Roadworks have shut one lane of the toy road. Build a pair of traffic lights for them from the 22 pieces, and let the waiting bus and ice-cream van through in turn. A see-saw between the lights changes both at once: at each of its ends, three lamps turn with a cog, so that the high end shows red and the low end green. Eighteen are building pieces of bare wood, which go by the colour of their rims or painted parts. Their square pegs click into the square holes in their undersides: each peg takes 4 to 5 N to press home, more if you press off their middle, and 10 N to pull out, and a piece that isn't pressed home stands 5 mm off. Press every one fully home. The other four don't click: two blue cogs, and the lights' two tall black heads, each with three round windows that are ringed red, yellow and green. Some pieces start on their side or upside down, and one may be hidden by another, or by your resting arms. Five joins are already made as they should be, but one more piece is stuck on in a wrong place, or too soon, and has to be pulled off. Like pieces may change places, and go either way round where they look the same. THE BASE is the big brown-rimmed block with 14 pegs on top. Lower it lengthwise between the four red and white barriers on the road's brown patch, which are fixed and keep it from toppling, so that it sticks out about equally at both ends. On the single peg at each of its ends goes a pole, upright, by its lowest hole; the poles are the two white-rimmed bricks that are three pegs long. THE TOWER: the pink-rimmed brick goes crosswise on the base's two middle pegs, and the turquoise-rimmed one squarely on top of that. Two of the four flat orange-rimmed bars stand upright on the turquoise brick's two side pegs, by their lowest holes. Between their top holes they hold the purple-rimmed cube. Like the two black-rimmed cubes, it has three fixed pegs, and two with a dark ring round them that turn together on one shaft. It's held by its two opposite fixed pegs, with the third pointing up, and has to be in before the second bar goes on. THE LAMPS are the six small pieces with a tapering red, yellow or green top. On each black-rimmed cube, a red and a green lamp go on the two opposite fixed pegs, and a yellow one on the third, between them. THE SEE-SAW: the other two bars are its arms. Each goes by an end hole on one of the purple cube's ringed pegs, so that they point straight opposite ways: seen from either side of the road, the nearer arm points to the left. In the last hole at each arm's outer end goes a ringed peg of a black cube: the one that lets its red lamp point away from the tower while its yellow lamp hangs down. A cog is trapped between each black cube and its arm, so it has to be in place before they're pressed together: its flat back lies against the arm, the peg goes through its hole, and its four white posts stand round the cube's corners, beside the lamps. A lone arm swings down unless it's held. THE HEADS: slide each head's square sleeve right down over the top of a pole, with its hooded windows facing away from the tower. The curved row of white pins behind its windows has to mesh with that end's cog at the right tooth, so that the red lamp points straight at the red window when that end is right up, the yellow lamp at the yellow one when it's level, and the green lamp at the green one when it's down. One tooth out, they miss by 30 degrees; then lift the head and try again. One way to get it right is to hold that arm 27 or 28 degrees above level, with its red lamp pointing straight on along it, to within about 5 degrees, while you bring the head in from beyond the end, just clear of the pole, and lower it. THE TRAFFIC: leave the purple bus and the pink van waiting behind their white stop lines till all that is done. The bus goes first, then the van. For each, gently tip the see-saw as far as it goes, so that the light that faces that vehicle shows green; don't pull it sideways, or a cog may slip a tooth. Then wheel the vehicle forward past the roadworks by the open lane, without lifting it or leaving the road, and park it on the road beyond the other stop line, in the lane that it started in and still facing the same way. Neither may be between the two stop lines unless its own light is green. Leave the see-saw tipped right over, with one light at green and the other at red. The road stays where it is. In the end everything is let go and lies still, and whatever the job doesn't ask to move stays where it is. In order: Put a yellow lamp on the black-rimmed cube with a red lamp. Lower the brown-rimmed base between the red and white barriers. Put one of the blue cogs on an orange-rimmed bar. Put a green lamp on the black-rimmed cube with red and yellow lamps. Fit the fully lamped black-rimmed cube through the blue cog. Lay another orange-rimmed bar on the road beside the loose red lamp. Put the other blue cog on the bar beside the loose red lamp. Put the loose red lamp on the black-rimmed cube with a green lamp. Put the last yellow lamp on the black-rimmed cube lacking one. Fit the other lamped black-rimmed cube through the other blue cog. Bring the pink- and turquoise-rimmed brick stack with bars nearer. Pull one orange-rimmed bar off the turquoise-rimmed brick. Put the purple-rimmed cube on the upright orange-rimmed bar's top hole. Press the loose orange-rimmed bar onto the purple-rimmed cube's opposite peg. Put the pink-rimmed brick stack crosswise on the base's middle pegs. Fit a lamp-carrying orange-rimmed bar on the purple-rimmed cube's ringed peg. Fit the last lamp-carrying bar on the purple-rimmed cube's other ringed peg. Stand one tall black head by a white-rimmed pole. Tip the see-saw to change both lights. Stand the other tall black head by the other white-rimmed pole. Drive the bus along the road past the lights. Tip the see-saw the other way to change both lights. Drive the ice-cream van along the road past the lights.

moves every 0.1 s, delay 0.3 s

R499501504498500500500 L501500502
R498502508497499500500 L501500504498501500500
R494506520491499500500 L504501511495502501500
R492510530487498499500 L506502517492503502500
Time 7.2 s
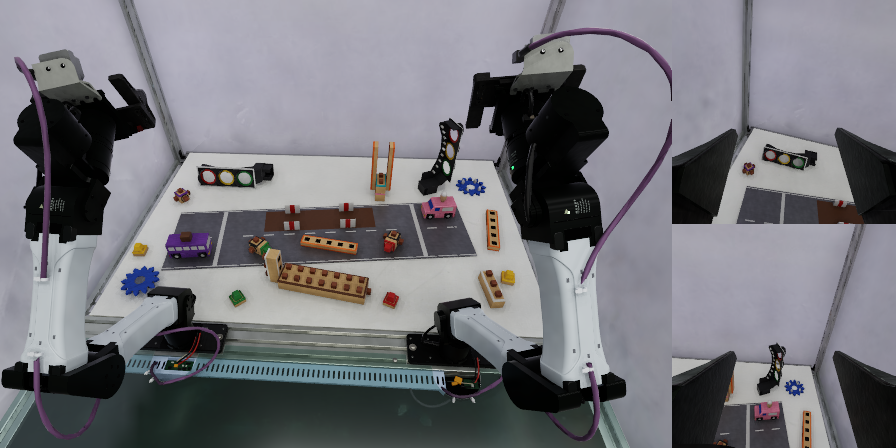C544 R570570403509470595598488487088 L404578417484470594598484511088

R491514539482498500500 L509503524488504503500
R491520542480498501500 L512502526486506504500
R490517531484496502500 L511501520489506503500
R489519527484495503500 L513504520488507504500
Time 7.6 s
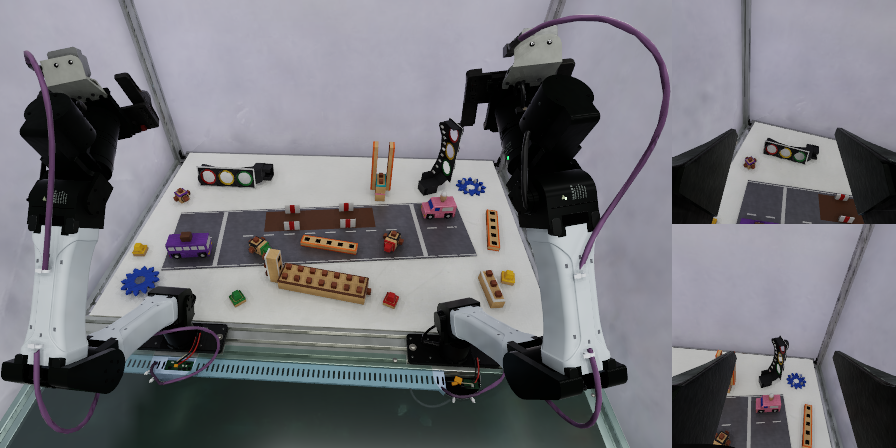C544 R569573409508478597598485488088 L405580421485476596598486512088

R491518524484496503500 L514506521486507504500
R493511519487497504500 L512502516488506504500
R494516523485498504500 L513505520487507503500
R494523525482498505500 L515511521485508503500
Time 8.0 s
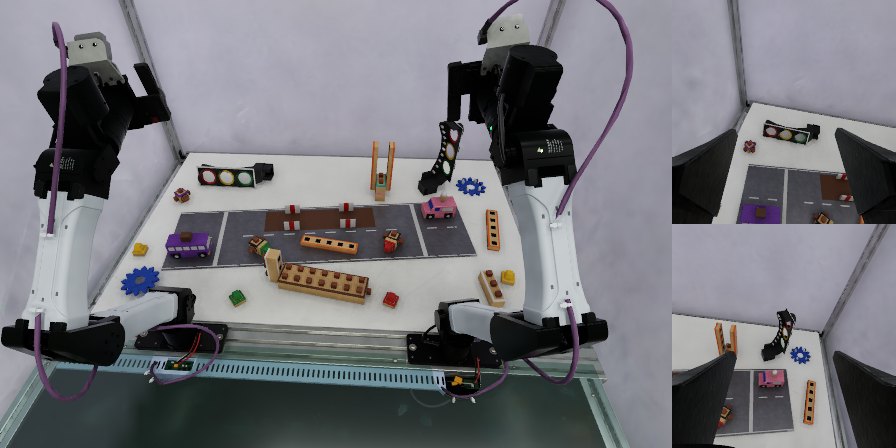C544 R566581422507500600598483493088 L408584430489492599599491510088

R496517518486499505500 L513506515488508503500
R497520519485499505500 L514508517487508503500
R497524518483499506500 L515511517485508503500
R498516512487500506500 L513506511489507502500
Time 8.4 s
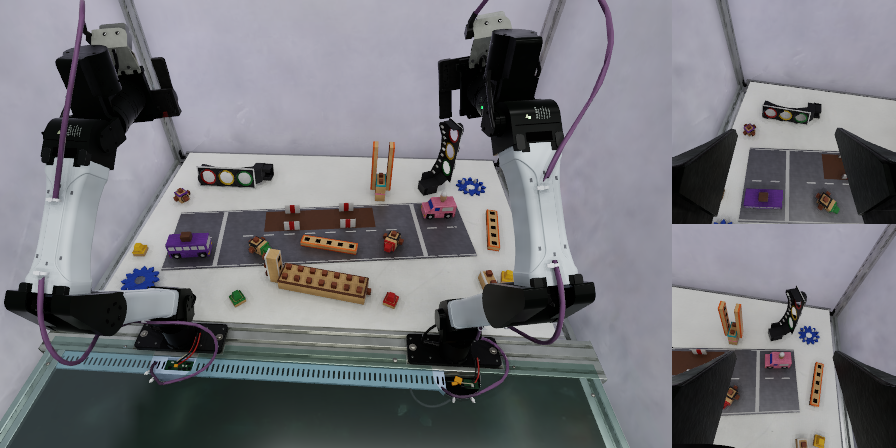C544 R565588431505519598599484498088 L411588438493509599600496507088

R498517513486500507500 L514509514487508501500
R498522513485500508500 L516516515485509501500
R499514510489501507500 L514507508489508501500
R499519510487501507500 L514508509489508501500
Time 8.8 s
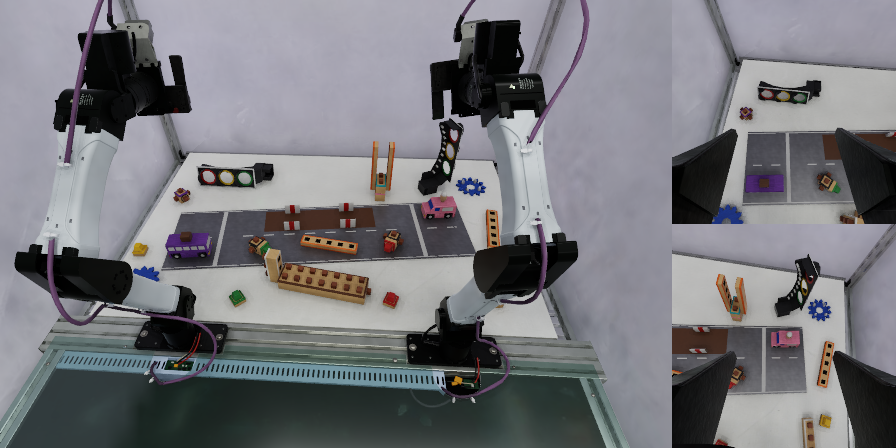C544 R565597439505536593599487500088 L413593445497523597600499503088

R499518508487501507500 L514510507488508500500
R500512506490501507500 L514507507490507500500
R500508504493501506500 L514509507490507500500
R499504500495501505500 L512508504492507500500
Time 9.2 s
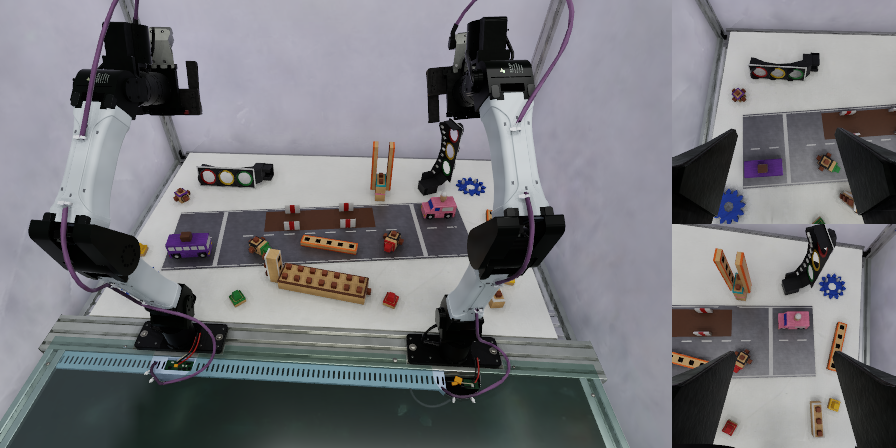C544 R564607445503554584600493501088 L417602452501542591600501498088

R498497499498501504500 L511503502494506499500
R499494499500501503500 L510499502496506499500
R500495500 L509497501497505499500
R500495500 L508495500499505499500
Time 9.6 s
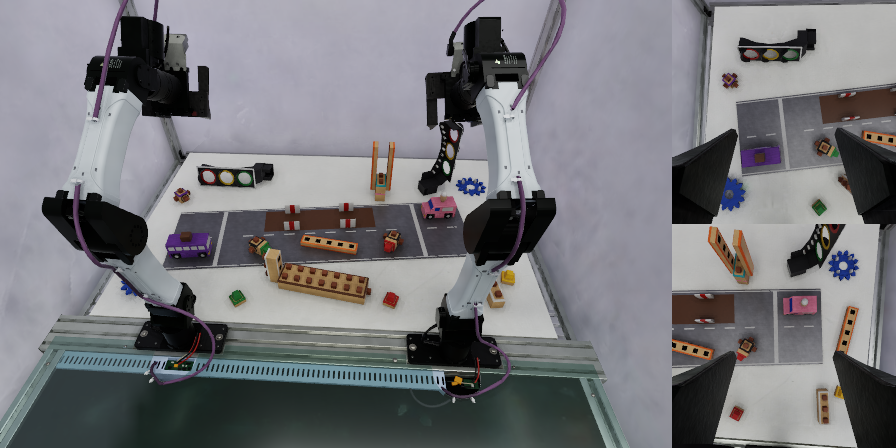C544 R565613447501563578600497501088 L419608456504555584600502493088

R500493500502501502500 L508495500499504499500
R500493500502501502500 L508494500499504498500
R500493500502501502500 L508494502499504498500
R501492500502501502500 L508494501500504498500
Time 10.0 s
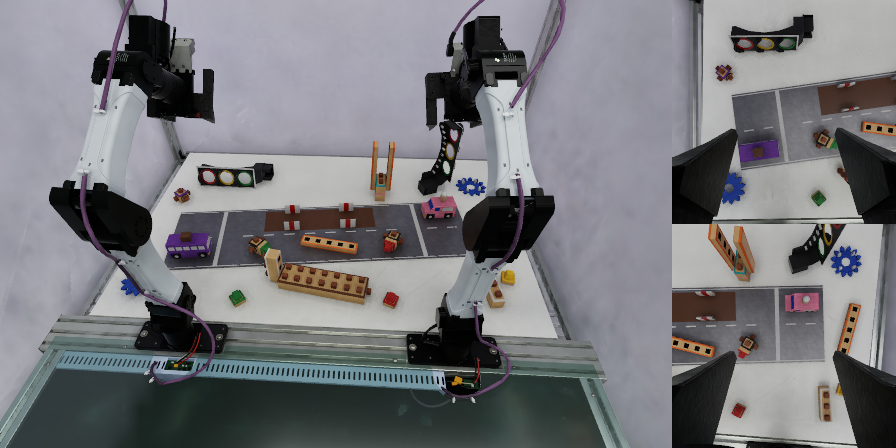C544 R564613447501564577600497501088 L420611458506560580600502491088

R501491500503501502500 L507493500501504499500
R501491500503501502500 L506490498502503499500
R500493500 L505488498503503499500
R500493500 L506488499504503498500
